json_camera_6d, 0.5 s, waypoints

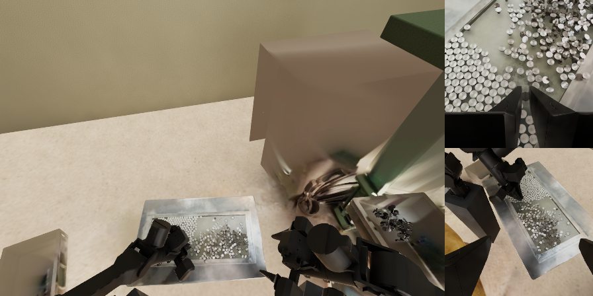R 119 262 530, -67 21 72, 44 -66 60, 86. L -126 359 779, 53 23 82, 59 60 -54, 6. Camera 847, -2 -67 -74
{"right": {"position": [0.119, 0.262, 0.530], "rotation": [-0.600, -0.719, -0.351, 0.444, -0.664, 0.601], "gripper": 0.086}, "left": {"position": [-0.126, 0.359, 0.779], "rotation": [0.612, -0.770, -0.181, 0.591, 0.596, -0.544], "gripper": 0.006}}

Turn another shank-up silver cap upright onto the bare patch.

{"right": {"position": [0.119, 0.262, 0.530], "rotation": [-0.601, -0.718, -0.350, 0.444, -0.664, 0.601], "gripper": 0.086}, "left": {"position": [-0.132, 0.375, 0.778], "rotation": [0.487, -0.796, -0.359, 0.586, 0.603, -0.542], "gripper": 0.004}}
